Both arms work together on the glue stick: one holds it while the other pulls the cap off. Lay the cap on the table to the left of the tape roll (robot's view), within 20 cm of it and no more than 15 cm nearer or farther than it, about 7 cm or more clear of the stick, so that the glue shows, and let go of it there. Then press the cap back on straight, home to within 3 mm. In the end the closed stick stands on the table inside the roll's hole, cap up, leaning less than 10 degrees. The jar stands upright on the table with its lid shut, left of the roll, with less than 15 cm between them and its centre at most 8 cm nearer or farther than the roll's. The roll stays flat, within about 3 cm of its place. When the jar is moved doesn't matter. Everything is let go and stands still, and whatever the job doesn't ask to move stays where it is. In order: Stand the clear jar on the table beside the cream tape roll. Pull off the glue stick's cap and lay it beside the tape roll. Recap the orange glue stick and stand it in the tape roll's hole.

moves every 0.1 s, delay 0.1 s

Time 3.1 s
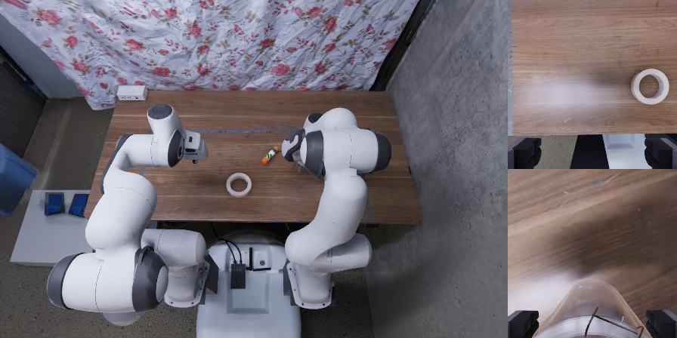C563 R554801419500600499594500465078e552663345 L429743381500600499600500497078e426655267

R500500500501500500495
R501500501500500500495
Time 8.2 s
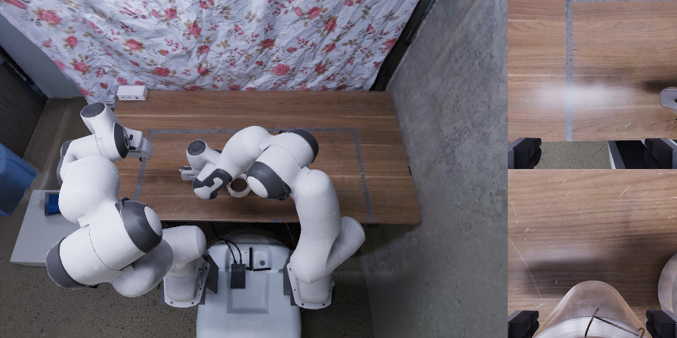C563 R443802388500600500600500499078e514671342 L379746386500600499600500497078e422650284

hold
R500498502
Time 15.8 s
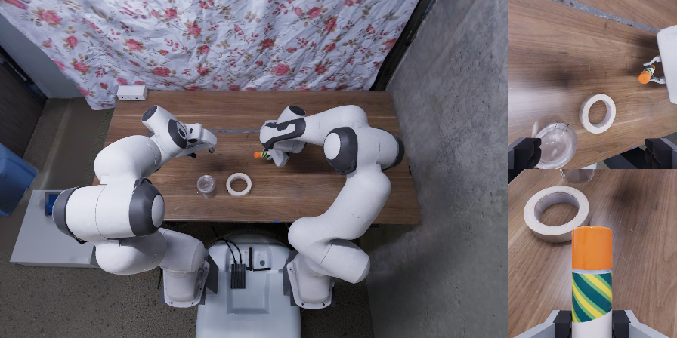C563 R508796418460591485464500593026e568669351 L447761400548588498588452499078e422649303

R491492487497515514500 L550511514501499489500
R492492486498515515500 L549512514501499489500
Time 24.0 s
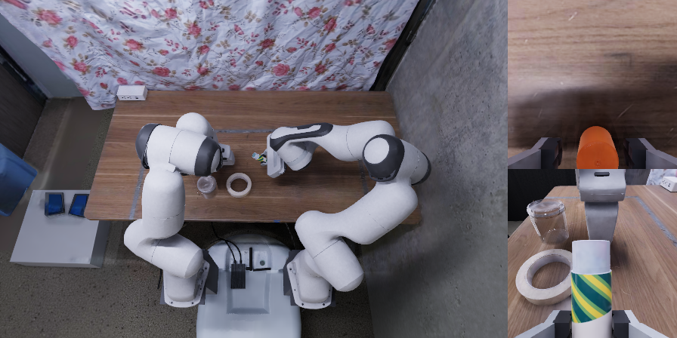C563 R502790409429570501501500600026e591677346 L447813413500600500600500499046e446669350

L500494500
L500489500
L500483499
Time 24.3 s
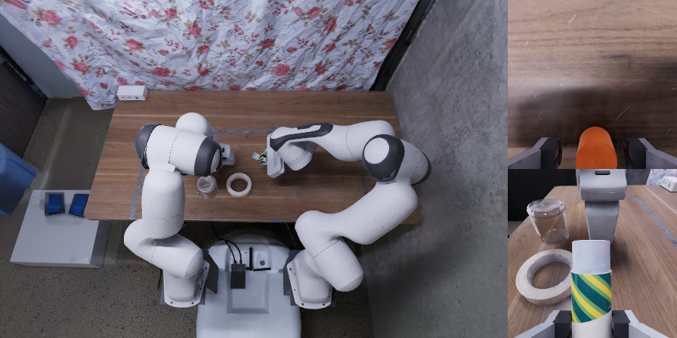C563 R502790409429570501501500600026e591677346 L447812413500600500600500499046e446668349

L500481498
L500483499
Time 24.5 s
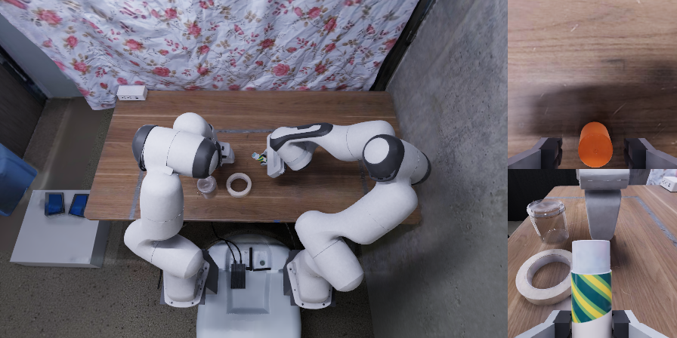C563 R502790409429570501501500600026e591677346 L447808413500600500600500499046e445666347

L499486499
L499493499
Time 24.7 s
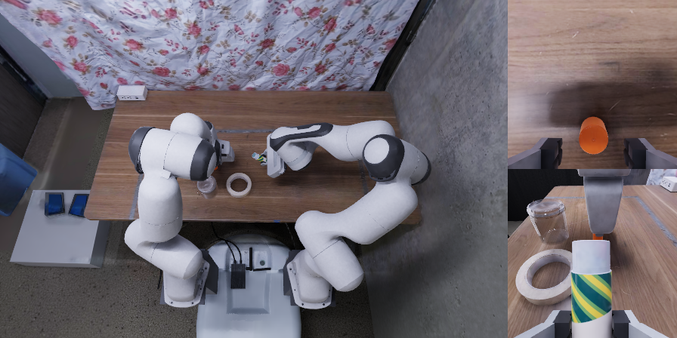C563 R502790409429570501501500600026e591677346 L447805413500600500600500499046e444664344

L499498499
hold
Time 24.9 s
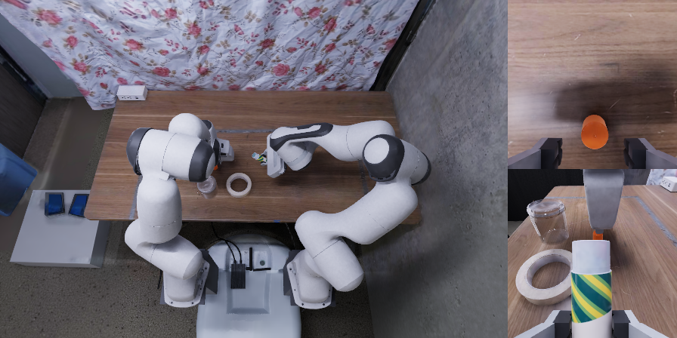C563 R502790409429570501501500600026e591677346 L447804413500600500600500499046e444663343

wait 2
L501506500
L502512500
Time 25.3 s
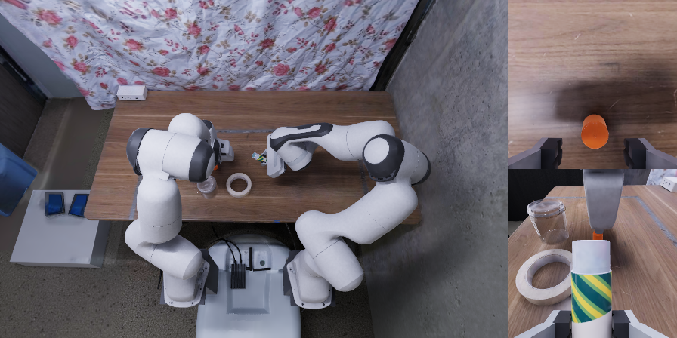C563 R502790409429570501501500600026e591677346 L447804413500600500600500499046e444663344

L503518501
L503519502
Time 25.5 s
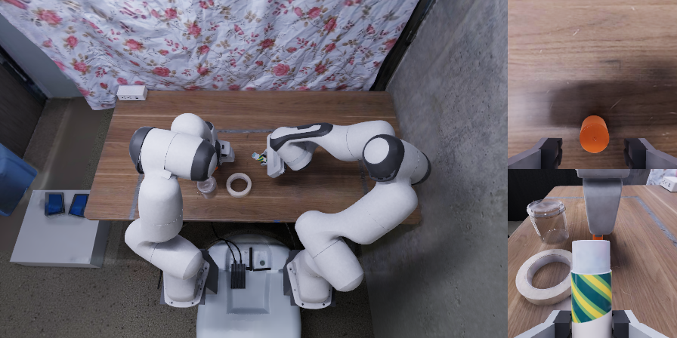C563 R502790409429570501501500600026e591677346 L447806413500600500600500499046e445664345

L501515502
L501511501
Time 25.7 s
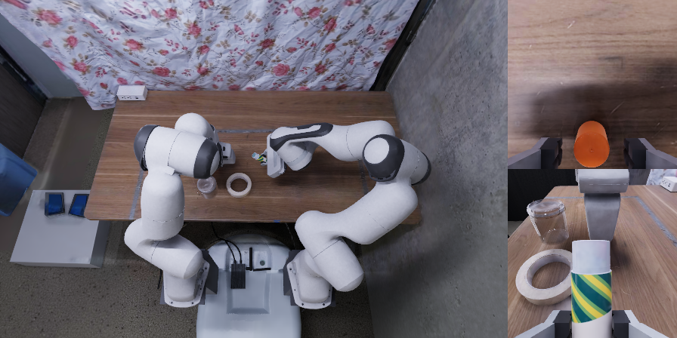C563 R502790409429570501501500600026e591677346 L448811413499600500600501499046e446667348

L501505501500500499491
L501501501500500500491
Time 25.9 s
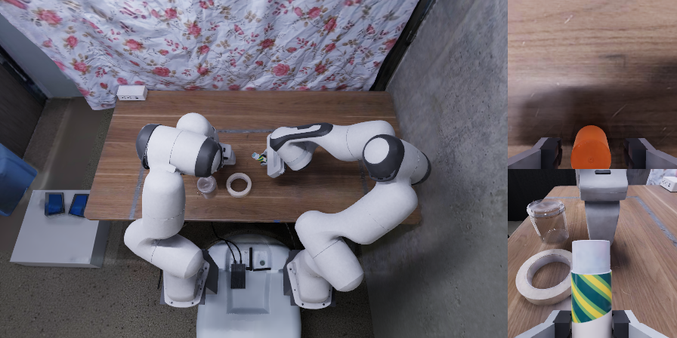C563 R502790409429570501501500600026e591677346 L448813413500600500600500499041e446669350

L500499501500500500483
L500500500500500500483
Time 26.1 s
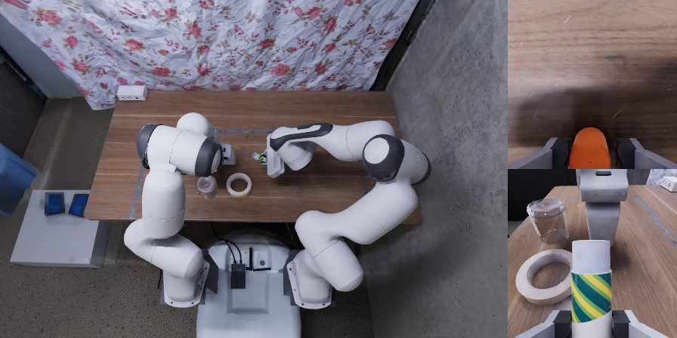C563 R502790409429570501501500600026e591677346 L448813413500600500600500499030e446669350

L500500500500500500483
L500500500500500500484
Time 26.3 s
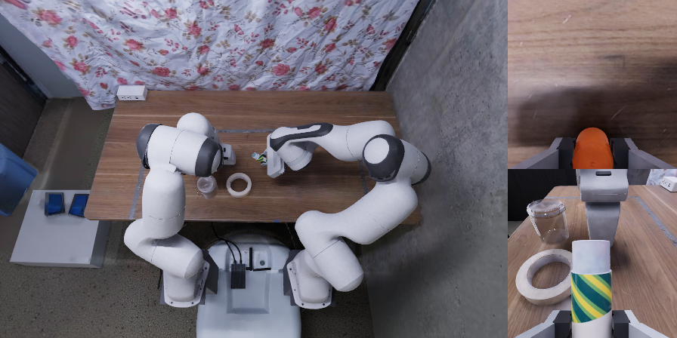C563 R502790409429570501501500600026e591677346 L448813413500600500600500499025e446669350

L500500500500500500491
L500500500500500500491
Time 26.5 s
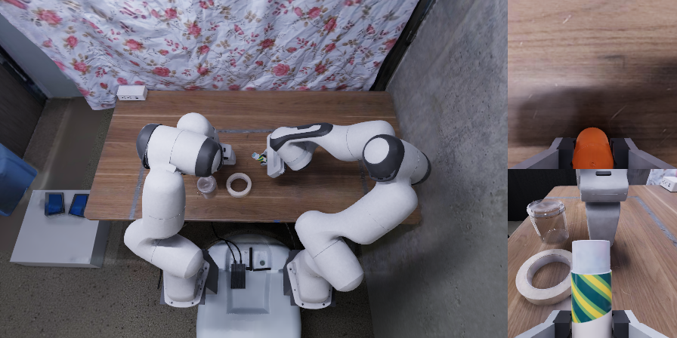C563 R502790409429570501501500600026e591677346 L448813413500600500600500499025e446669350

L500500500500500500491
hold
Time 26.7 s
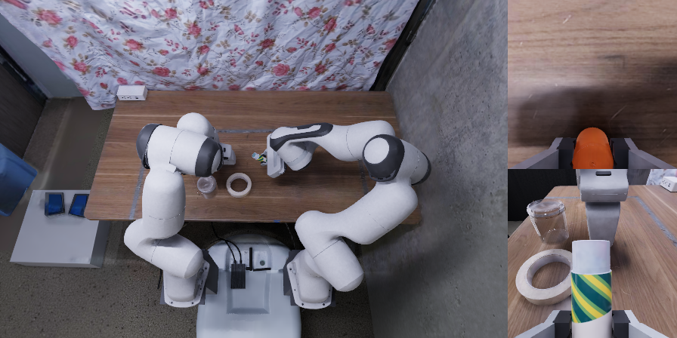C563 R502790409429570501501500600026e591677346 L448813413500600500600500499025e446669350

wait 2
L502489500
L505479499
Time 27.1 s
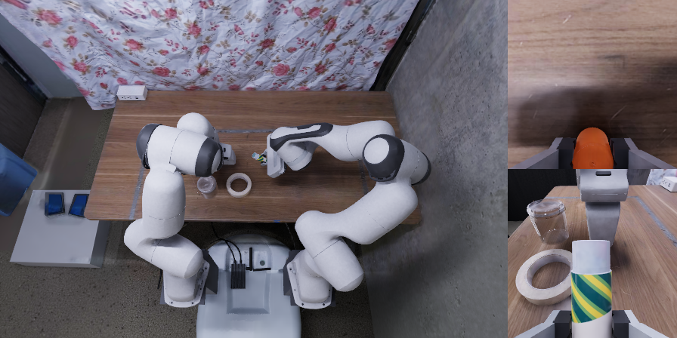C563 R502790409429570501501500600026e591677346 L448812413500600500600500499025e446668349

L511466498500500498490
L514462497500500496490
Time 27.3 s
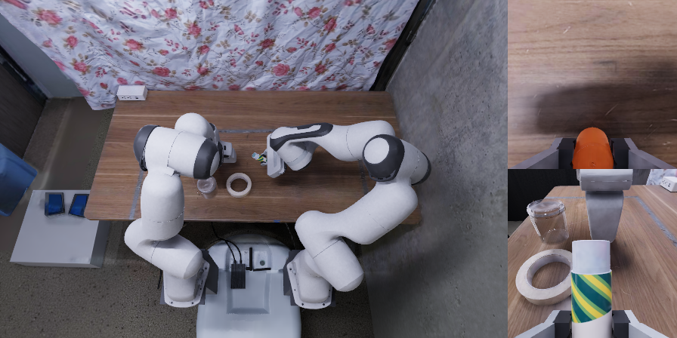C563 R502790409429570501501500600026e591677346 L450807414500600500600500499025e445665346

L520463497500500490490
L525465496500500485490
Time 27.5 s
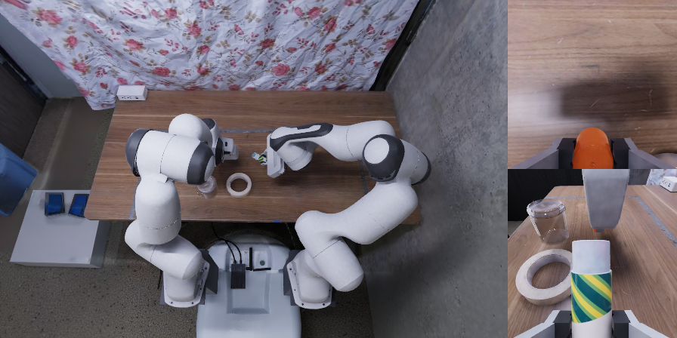C563 R502790409429570501501500600026e591677346 L453799413504600500600496499025e443661340

L533469495500500479490
L535471495500500477490
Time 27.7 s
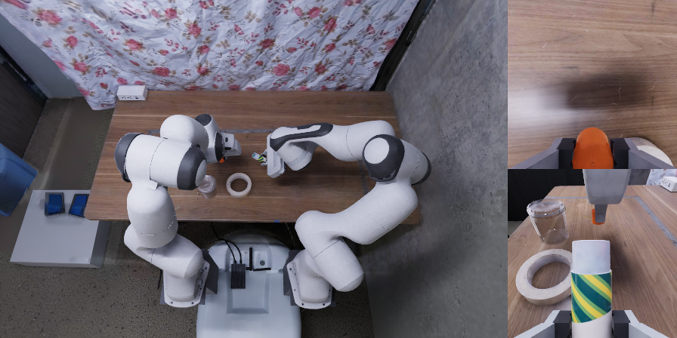C563 R502790409429570501501500600026e591677346 L459792413516599500599484500025e439658335

L538471496500501475490
L537470497500501475490
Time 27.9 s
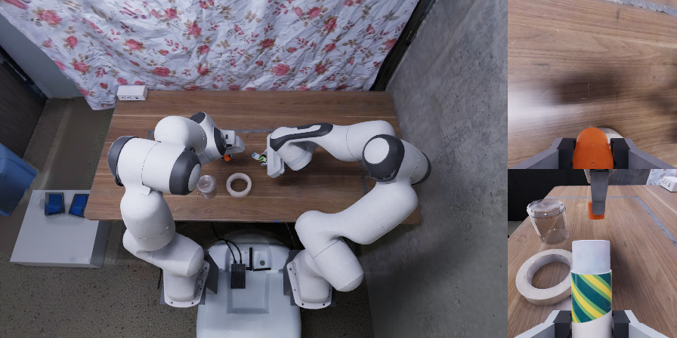C563 R502790409429570501501500600026e591677346 L467786411533594500594467500025e437656331

L536471497500500475490
L535472496501500476490
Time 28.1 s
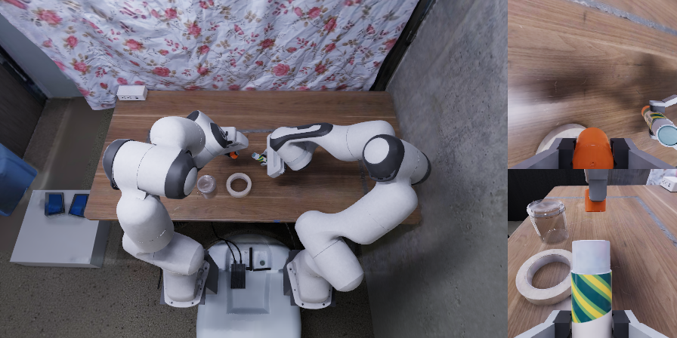C563 R502790409429570501501500600026e591677346 L474779411549587499587451500025e436654329

L531481497501500481490
L526488498501500486490
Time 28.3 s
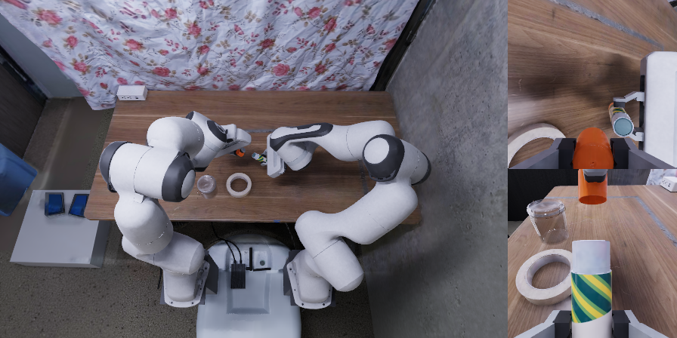C563 R502790409429570501501500600026e591677346 L481774410563578499578437500025e435654327

L520500500500500492490
L516507501500500496490
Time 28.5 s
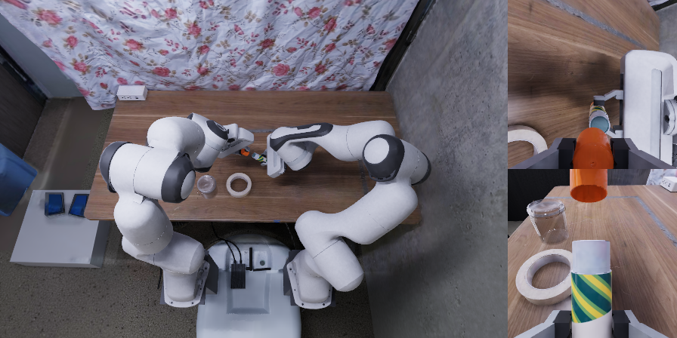C563 R502790409429570501501500600026e591677346 L486772409569572499572431500025e435654327

L511510501
L510508501
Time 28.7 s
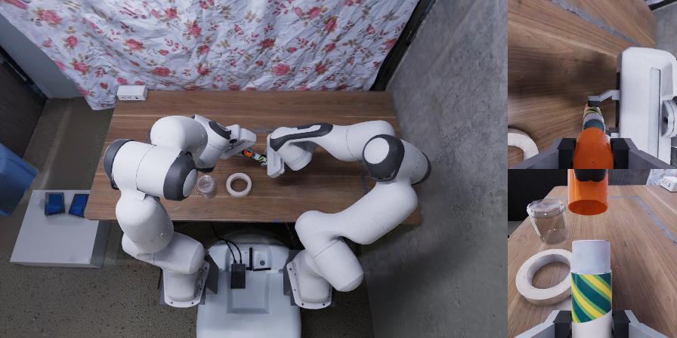C563 R502790409429570501501500600026e591677346 L489774409570571499571430500025e436654329

L505503501
L502501501
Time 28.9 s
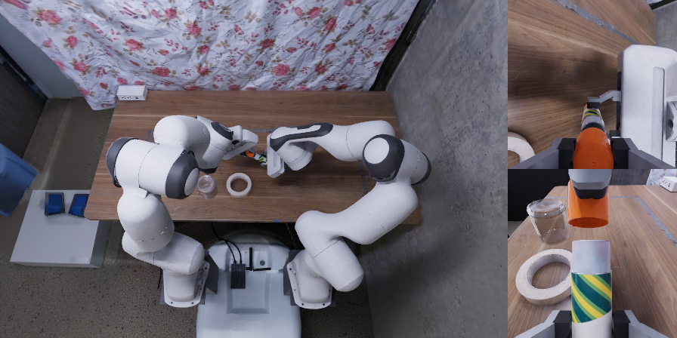C563 R502790409429570501501500600026e591677346 L491775409570571499571430500025e437655330

hold
hold
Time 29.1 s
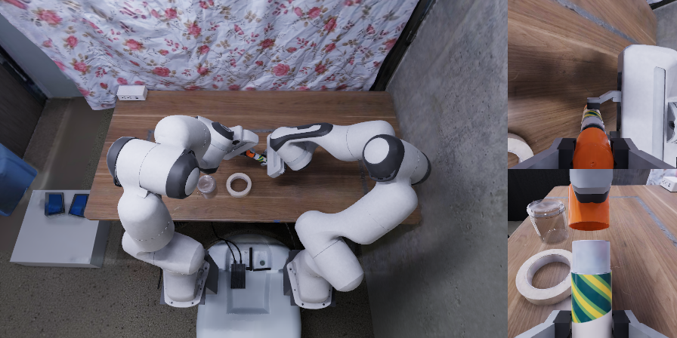C563 R502790409429570501501500600026e591677346 L491776409570571499571430500025e437655330

hold
L502501500
L503503501
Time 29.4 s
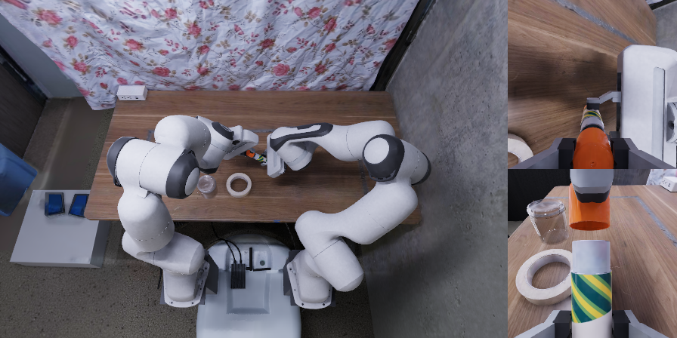C563 R502790409429570501501500600026e591677346 L491775409570571499571430500025e437655330

L505505501
L506506501
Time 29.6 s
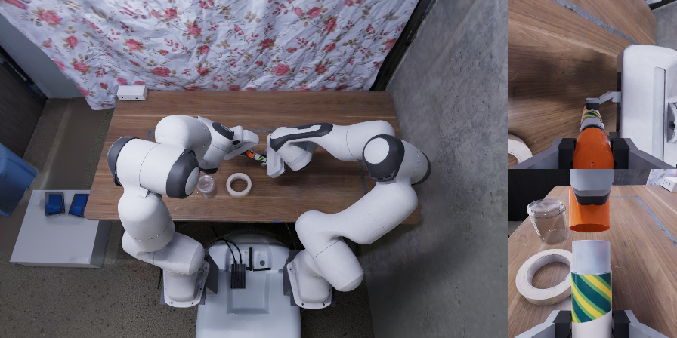C563 R502790409429570501501500600026e591677346 L491776409571571499571429500025e437655331

L506505500
L506505500
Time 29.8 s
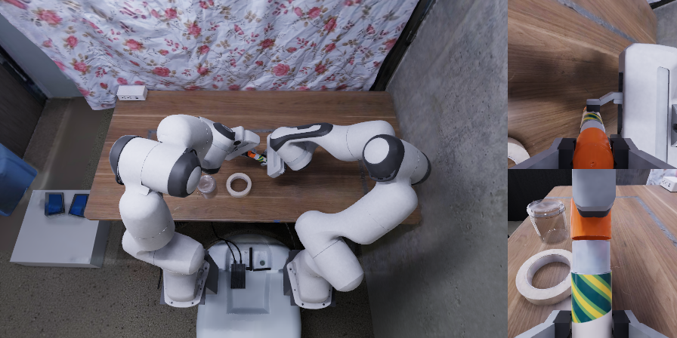C563 R502790409429570501501500600026e591677346 L492777410571571499571429500025e438656332

L506506500
L508508500
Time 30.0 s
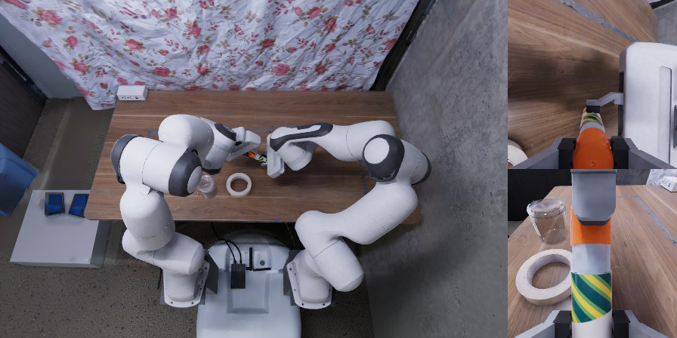C563 R502790409429570501501500600026e591677346 L493778410571571499571429500025e438656333

L509509500
L509509500
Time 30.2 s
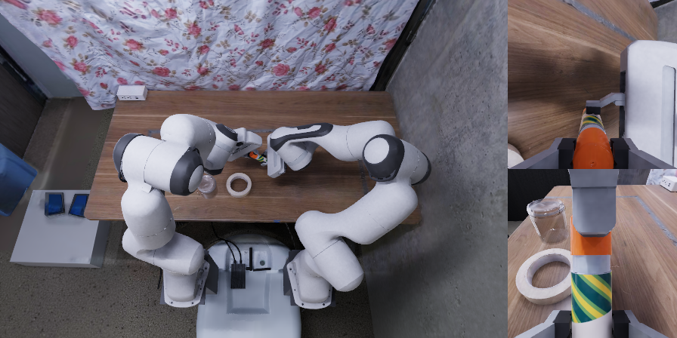C563 R503790409429571501501500600026e591677346 L495779410571571500571429500025e439657334

R499499500 L509509500
R497497499 L510511499
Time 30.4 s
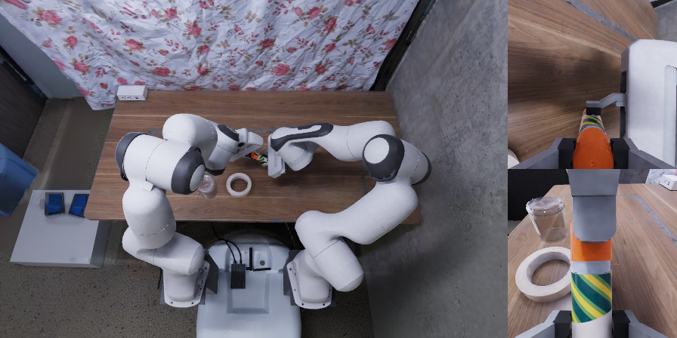C563 R504791409429571501501500600026e591677346 L496780410571571500571429500025e440658335

R495496499 L509510499
R493495499 L507508499
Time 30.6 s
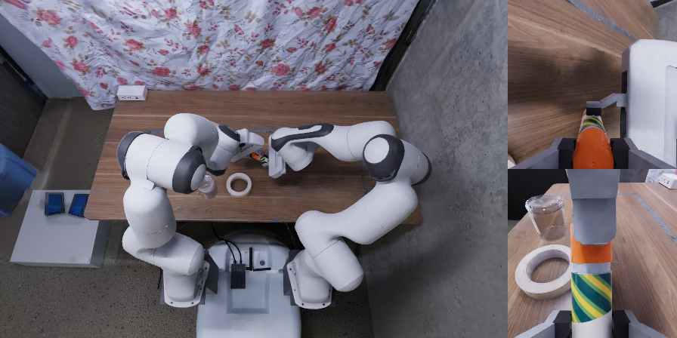C563 R504791409430571501502500600026e591677346 L497781410571571500571429500025e440658336

R493495499 L502503499
R493495499 L500500499
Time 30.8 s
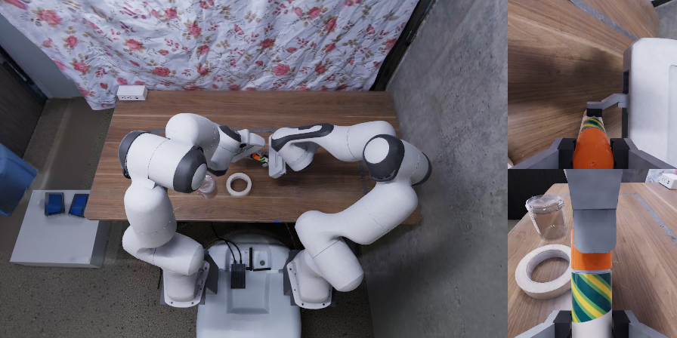C563 R504791409430571501502500600026e591677346 L497782410571571500571429500025e441658336

R493495499 L496497499
R494496499 L494495499
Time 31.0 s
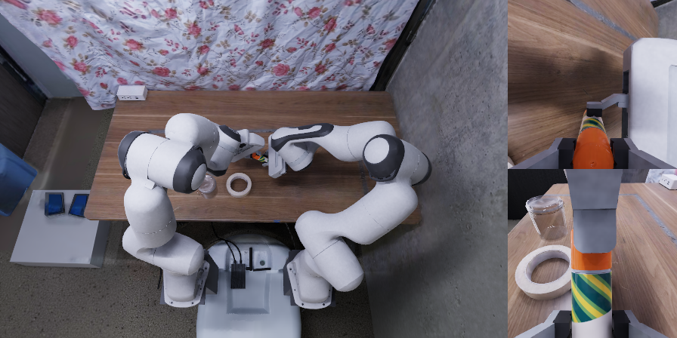C563 R504791409430571501501499600026e591677346 L497781410571571500571429500025e440658336

R496497499 L496496499
L499498499
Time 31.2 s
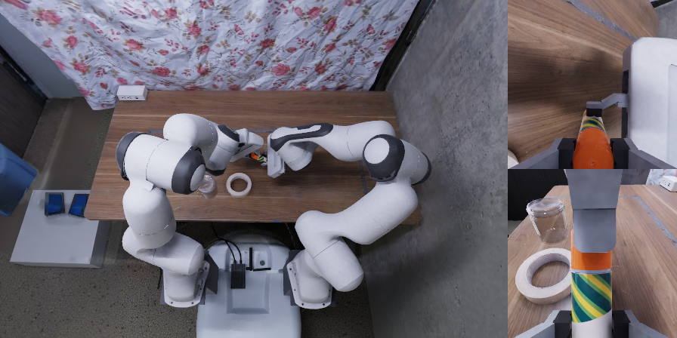C563 R503790409429571501501500600026e591677346 L496780410571571500571429500025e440658335

hold
hold
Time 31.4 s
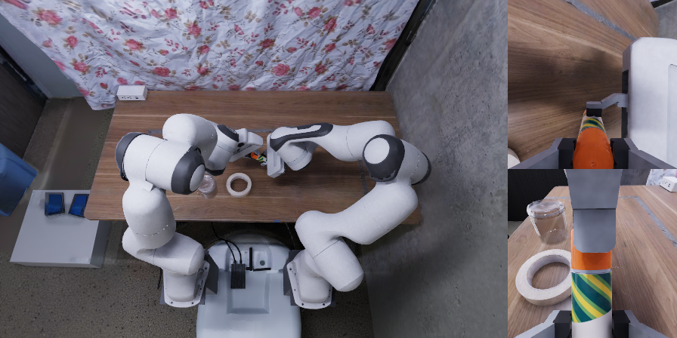C563 R502790409429570501501500600026e591677346 L495780410571571500571429500025e440657334

R501501500500500500526
R501501500500500500526
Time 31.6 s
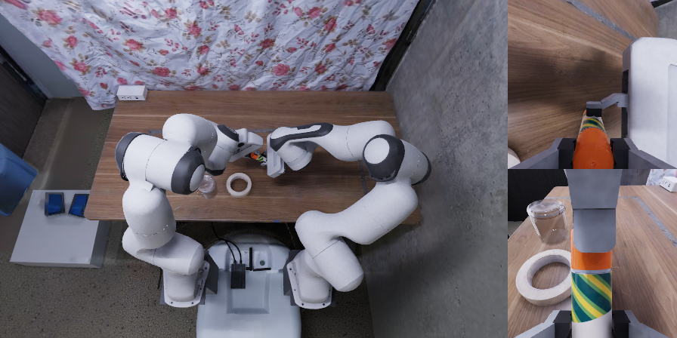C563 R502790409429570501501500600028e591677346 L495780410571571500571429500025e440657334

R501500500500500499521
hold
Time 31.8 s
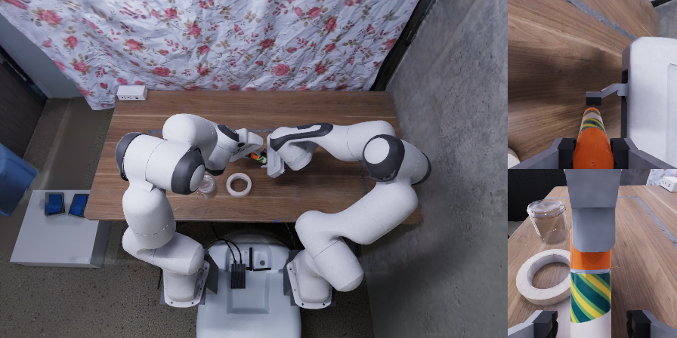C563 R502790409429570501501500600051e591676346 L495780409571571499571429500025e440657334

hold
hold
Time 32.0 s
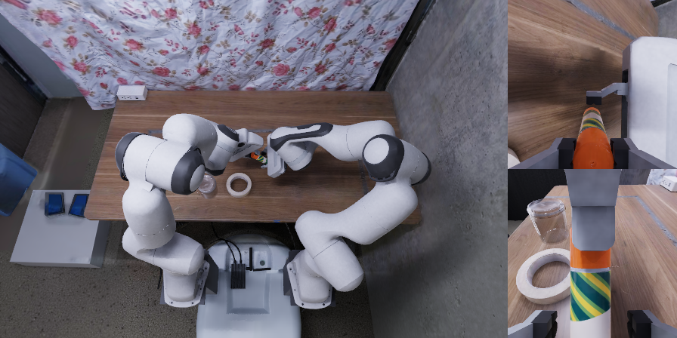C563 R503790409429571501501500600050e591676346 L495780409571571499571429500025e440657334

hold
hold
